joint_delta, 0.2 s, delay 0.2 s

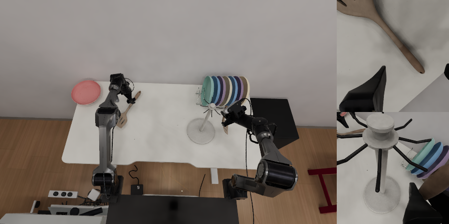R joints -12 78 -40 70 35 -108, 345 -256 272, 64 39 -67, 61 -78 13, 20. L joints 2 149 -129 -9 65 -112, 539 284 83, 13 -16 -98, 90 43 5, 99. Camera -113 41 1141, 46 -1 -89, 3 -100 2

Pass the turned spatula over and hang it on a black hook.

R496498503502507496480 L500500500500500500501
